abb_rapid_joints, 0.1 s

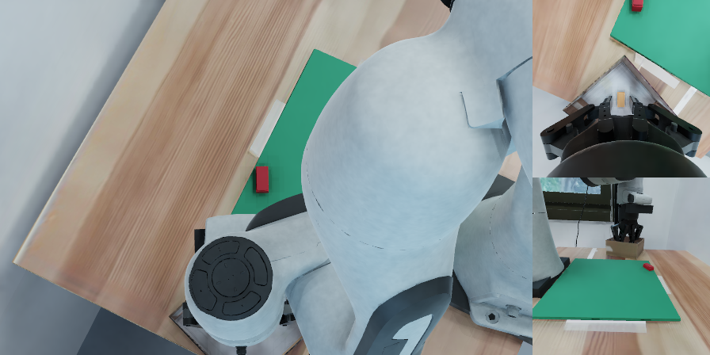R joints 24 7 13 -167 -11 173 65, 247 210 28, -2 0 -100, -88 -48 2, 35. Camera 181 292 1077, 11 -23 -97, -90 -44 0
MoveAbsJ [23.6,6.7,13.3,-167.3,-11.3,172.9,64.6], vmax, fine, tool0;
g_MoveTo 34.9;

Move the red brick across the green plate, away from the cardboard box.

MoveAbsJ [20.4,2.4,18.6,-168.3,-3.6,169.7,59.2], vmax, fine, tool0;
g_MoveTo 34.6;
